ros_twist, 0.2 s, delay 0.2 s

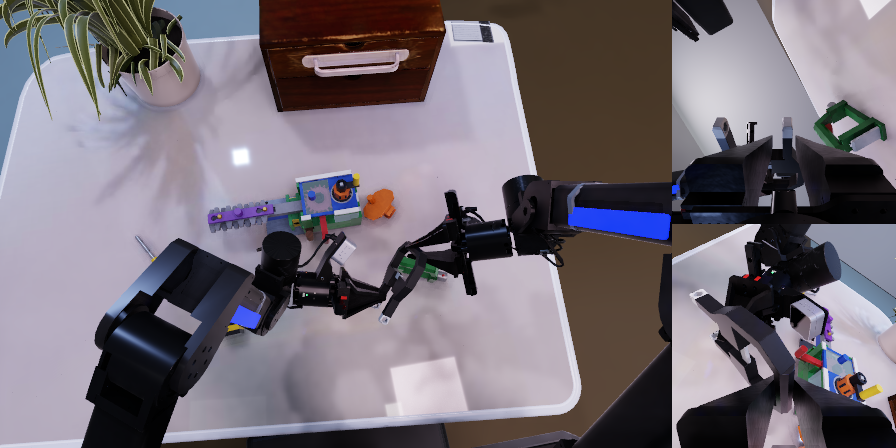R 325 -175 177, 12 89 -44, 86 13 49, 14. L 269 -110 120, -21 -96 -17, 49 5 -87, 23. Camera 206 -40 759, 30 -3 -95, -16 -99 -2

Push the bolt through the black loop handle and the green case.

right_twist: {linear: {x: 0.125, y: 0.131, z: 0.012}, angular: {x: -0.78, y: -1.02, z: 0.57}}
right_gripper: {position: 0.000}
left_twist: {linear: {x: 0.160, y: 0.151, z: 0.039}, angular: {x: 0.17, y: 0.05, z: 0.38}}
left_gripper: {position: 0.025}
